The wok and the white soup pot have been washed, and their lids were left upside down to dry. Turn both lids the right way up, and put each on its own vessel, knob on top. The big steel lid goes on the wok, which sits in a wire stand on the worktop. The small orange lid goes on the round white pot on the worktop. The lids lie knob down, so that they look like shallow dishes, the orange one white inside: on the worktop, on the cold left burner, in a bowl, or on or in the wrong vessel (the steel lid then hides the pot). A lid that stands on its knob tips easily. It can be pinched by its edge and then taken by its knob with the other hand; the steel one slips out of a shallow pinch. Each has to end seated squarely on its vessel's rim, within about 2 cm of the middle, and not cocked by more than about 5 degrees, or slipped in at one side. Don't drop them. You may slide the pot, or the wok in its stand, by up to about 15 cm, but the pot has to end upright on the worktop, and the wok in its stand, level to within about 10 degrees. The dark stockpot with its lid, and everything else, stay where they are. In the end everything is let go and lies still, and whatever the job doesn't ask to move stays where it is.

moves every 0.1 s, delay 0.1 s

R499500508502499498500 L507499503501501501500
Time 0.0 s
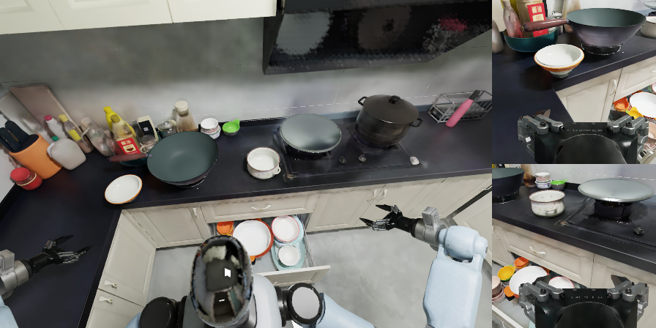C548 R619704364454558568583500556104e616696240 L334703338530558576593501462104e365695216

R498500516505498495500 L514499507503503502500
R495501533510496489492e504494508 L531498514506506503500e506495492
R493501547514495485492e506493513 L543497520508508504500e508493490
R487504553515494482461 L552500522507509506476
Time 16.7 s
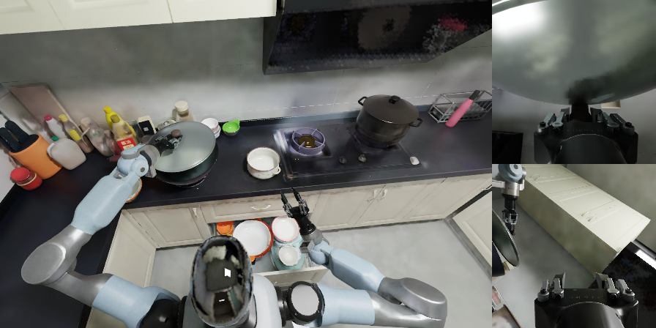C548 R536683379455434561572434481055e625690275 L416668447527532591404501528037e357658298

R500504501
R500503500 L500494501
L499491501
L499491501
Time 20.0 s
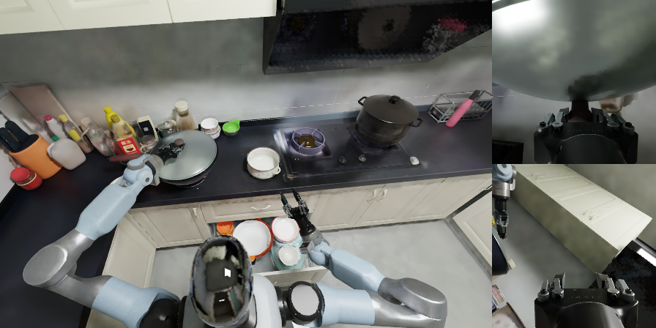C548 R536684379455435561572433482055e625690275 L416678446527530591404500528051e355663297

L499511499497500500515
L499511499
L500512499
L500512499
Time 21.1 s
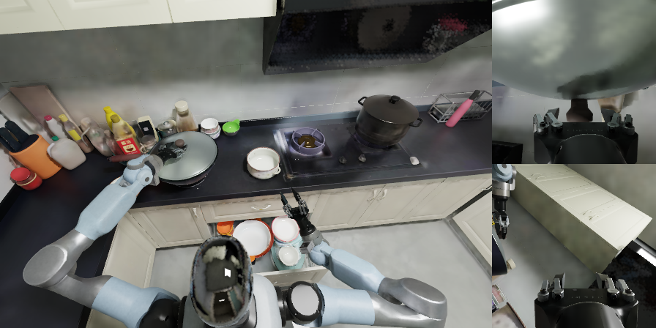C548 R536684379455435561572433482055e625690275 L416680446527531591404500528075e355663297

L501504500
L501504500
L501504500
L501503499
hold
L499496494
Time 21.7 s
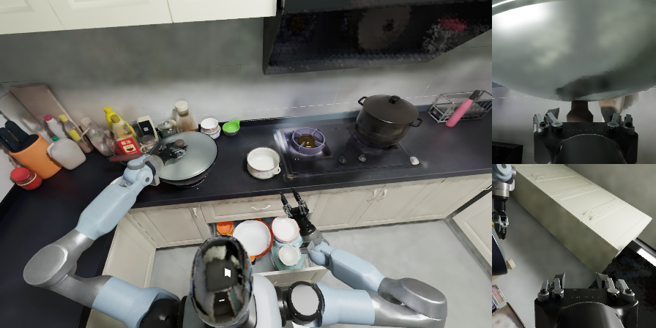C548 R536684379455435561572433482055e625690275 L416680446527532591404500529075e355663297

L496491489
R499499501 L491478476
R499499501 L489469465
R492492506498499499500 L485476461497496494500
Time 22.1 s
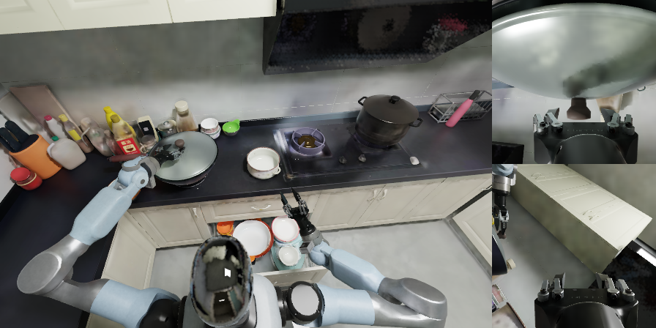C548 R536684379455435562572433482055e625690275 L413677439527534590404500528075e353664291

R486486511496497498500 L482490461493493489500
R479477512495495498500 L476505463490491486490
R475475514494495497500 L473512464489489484490
R472473513495495497500 L469516465488487483475e494518473
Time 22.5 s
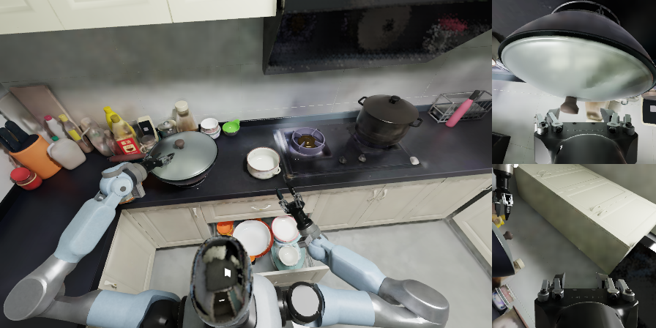C548 R530680384450442565570430491055e625691274 L404676423523541588403521516070e349671280

R472474513495495498500 L467516466488487483480e495518474
R469476512494494497505 L462516467488486484484
R468478512494494497505 L460517467488485484494
R468479512495495497500 L459517468489484484500
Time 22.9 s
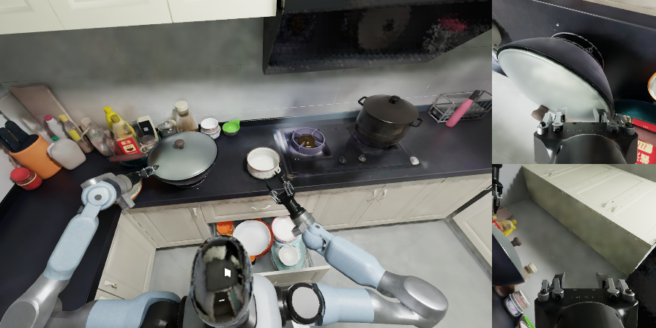C548 R518672391443452567568426504057e625691279 L390684409517553583412545490046e347680270

R468482512495495497500 L457517469490484484500
R468483511495495497500 L455516470491484485500
R469484512495496497500 L452514471491484486500
R469486512495496497500 L452514472491484486500
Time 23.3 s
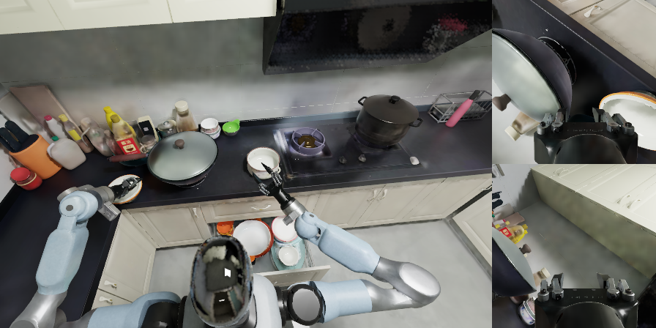C548 R504666396437461567564424516059e624689291 L373693396512563577429560462045e346691263

R469488511495496497500 L450514473492483486500
R470489511495496497500 L449514473493484487500
R470489511495497497500 L449514474493484487500
R474490510496498498500 L456512478494485489500
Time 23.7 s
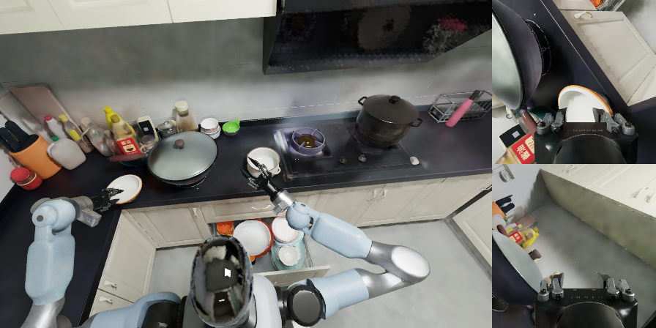C548 R491663401432471567559424527059e622685304 L353700384507571570453565440045e347699259

R477492507497497498500 L462509482495488491500
R486495506 L474505488497492494500e501498495
R492494505 L482503492498494496500e500497495
R497496503 L492504496498497498500
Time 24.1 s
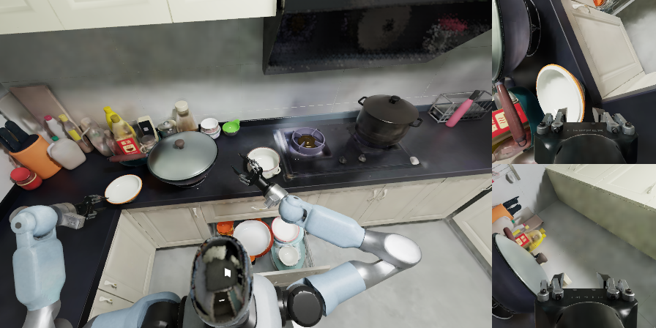C548 R483662403429475566556423532059e618682312 L340703378505574567470565430045e347701257

R499497501 L497501499
R501497501
R501497501
R501497501
R501497501
R501497501
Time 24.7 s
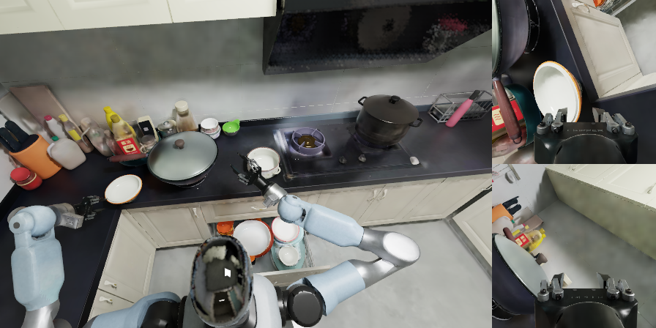C548 R482661404429475566556423532059e618681314 L339703378505575566472564429045e347701257

hold
hold
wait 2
L500503503
L501507506
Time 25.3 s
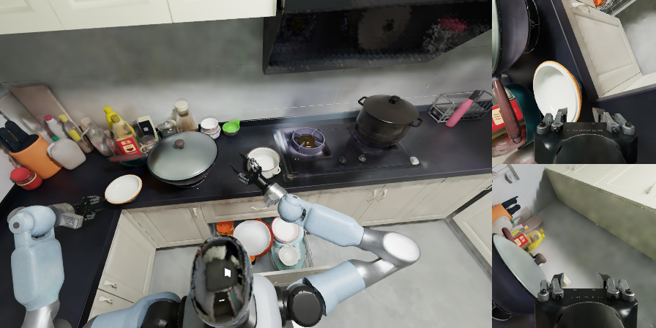C548 R483661404429475566556423531059e618681313 L339703378505575566472564429045e347701257

L501516513
L501523519
L502528521
L502529521
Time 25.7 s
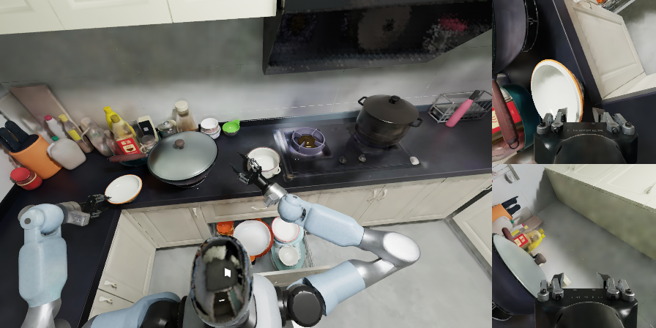C548 R483661404429475566556423531059e618681313 L339710384505575566472565429045e347699258

L501523517
L500518512
L500511508
L500509505
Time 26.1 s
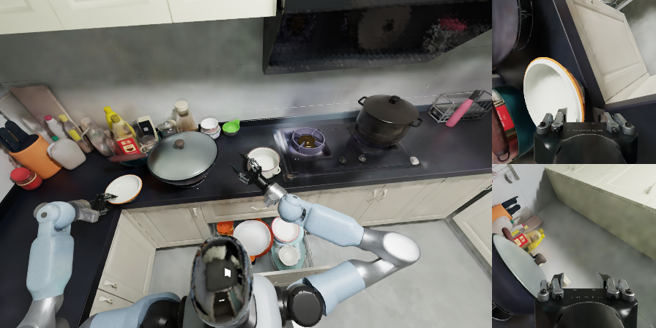C548 R483661404429475566556423531059e618681313 L340718390505575566472564429045e347697259

L500504503500500500460
L500502501500500500460
L500500501500500500467
L500500501500500500486
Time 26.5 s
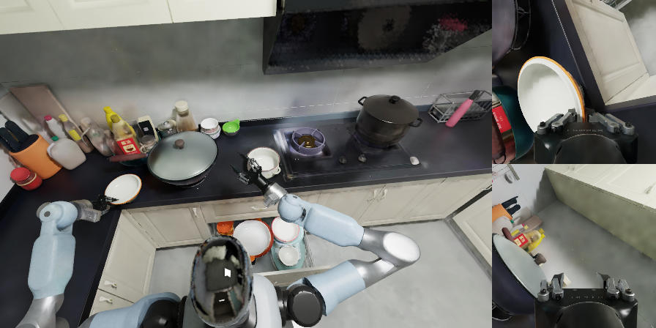C548 R483661404429475566556423531059e618681313 L340719391505575566472564429015e347696259

L500499501501500500486
L500499500501500500486
hold
hold
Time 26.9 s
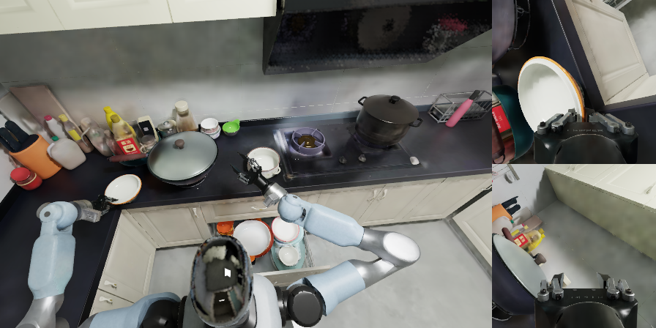C548 R483661404429475566556423531059e618681313 L339720391505575566472564428015e347696259

L501499501
L501499501
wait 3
L501494500
L501490500
R498500501499500500500 L501476502
R496500501 L500465504502500499490
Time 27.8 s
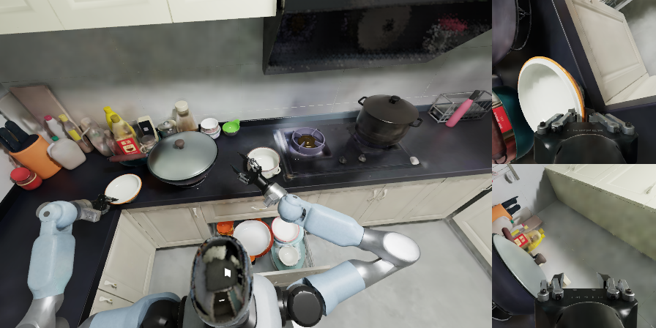C548 R483661404429475566556424532059e618681314 L340718391505576565472564428015e347696260

R485499503498498498500 L503451513507501495490
R477499506496497497500 L505445519511501492490
R472497508496497497500 L514443523513501490490
R469498509495498497500 L523445523513502488490
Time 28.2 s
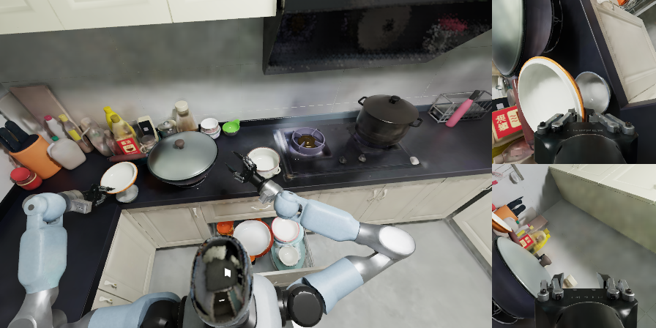C548 R476661406426480565553424537059e614678320 L343699397513568573477573436015e346691263

R468499509495498497500 L534453522512503487490
R468498508496497498500 L540459520511503486490
R471500508496498498500 L549468517509504487490
R472501508496498497500 L555474515508504488490
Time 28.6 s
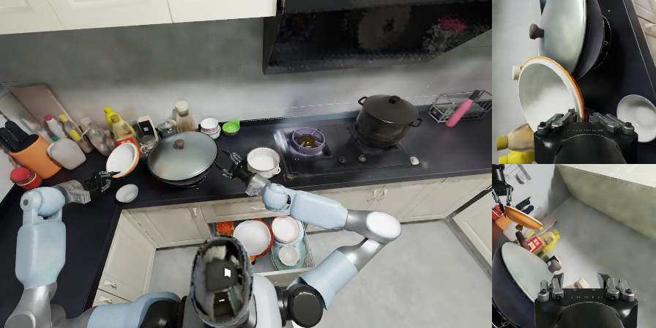C548 R463661409424488563549425544059e606673331 L358681405527550582491586450015e346687266

R474501506496498497500 L560481513507505488490
R476500507497498498500 L562486511506505489490
R476501506497498498500 L562492510504505490490
R478502506497499498500 L564494508504506490490
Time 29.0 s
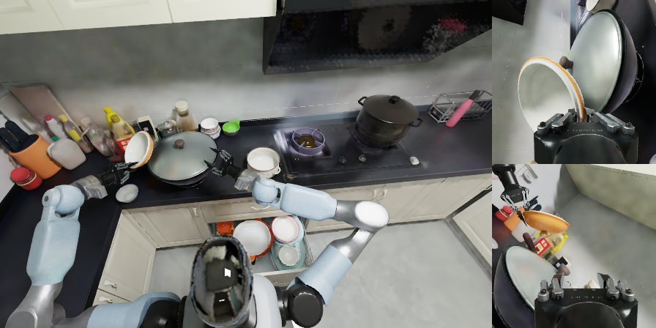C548 R452662411421494561545426550059e599669339 L381672411540536585505591459015e346686267

R479501505498499498500e483499516 L564497507503505490490
R480502505497499498500e484500515 L564500506503505491490
R483504505497499499500 L557501505502505493490
R485503504 L548502504501504493490
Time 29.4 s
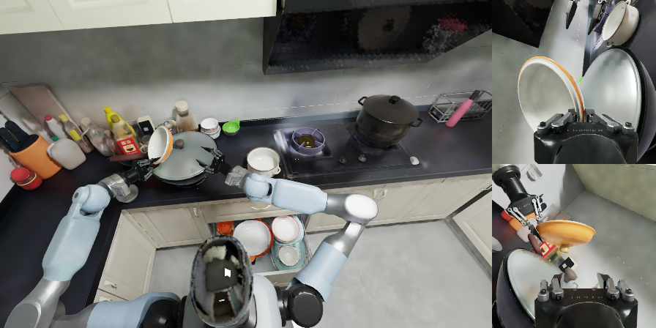C548 R443662413420499560542427554059e592667344 L406670414550524583515592464015e346684269

R490503503499499499500 L532501503501503495490
R494502501 L521502501500502498490e500501507
R498501502 L509500501e500503504
R498501500 L504499500
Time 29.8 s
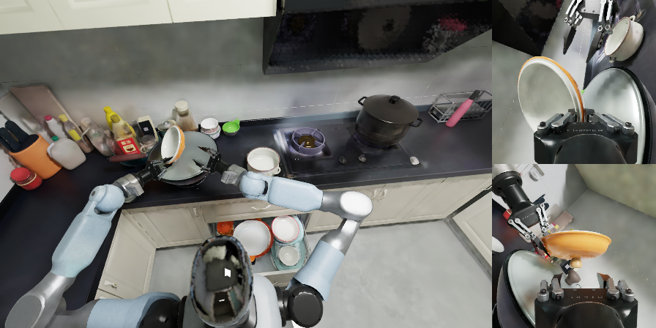C548 R440663414419500559540427555059e589667346 L418670415554521582520591464015e346682272

hold
L500497500
L500497500
L501497500
L501498500
L500498500
L500497500
L500497500
L500498500
L500498500
L500498500
R496501503 L500498500
R492501506 L500498500
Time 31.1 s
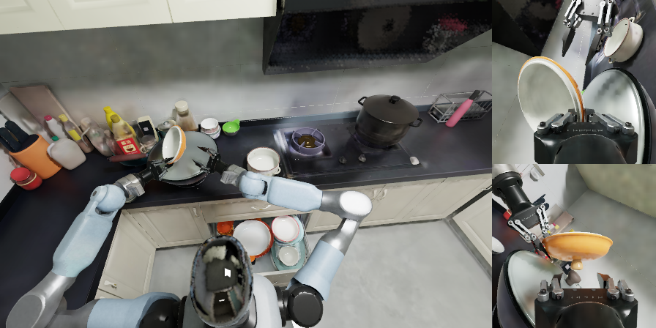C548 R439663414419500559540427555059e588667347 L418671415554521582520591464015e346683273

R484502513 L500498500
R478503519499500500500
R474504523
R473503525499501501500
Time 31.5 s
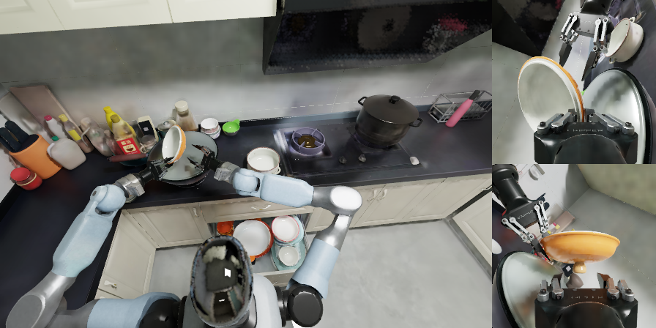C548 R431664419419501559540427556059e581666352 L418670415554521582520591464015e346683273

R478503520
R485502516
R491500511
R494500507
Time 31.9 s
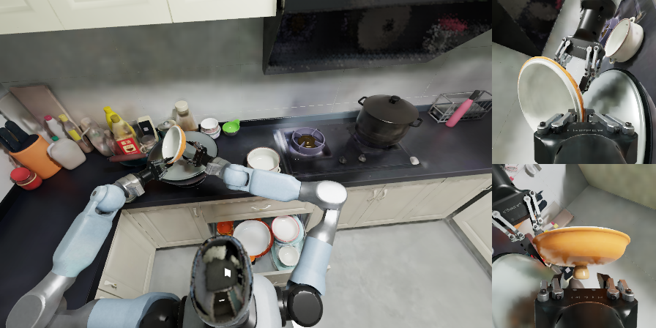C548 R423665426420500559541428556059e572666357 L418670415554521582520591464015e346683273

R497500503500500500460
R499501502500500500460
R500501501500500500460
R500501500500500500470
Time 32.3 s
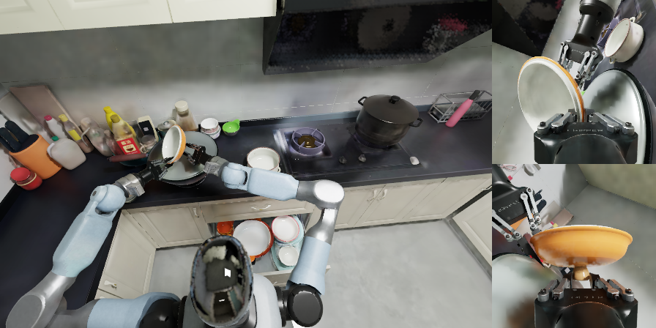C548 R422665427420500559541428556030e570666357 L418670415554521582520591464015e346683273

R500501501500500500471
R500501501500500500471
R501501500
R501500500
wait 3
L500500500500500500530
L500500500500500500530
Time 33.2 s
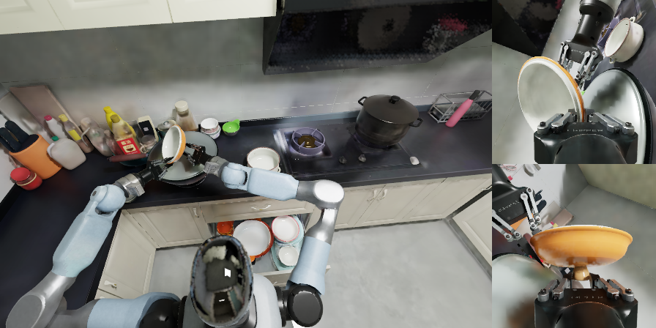C548 R422665427420500559541428556030e570666357 L418670415554520582520591464017e346683273

L500501500500500500525
L500502501500500500508
hold
L500503500
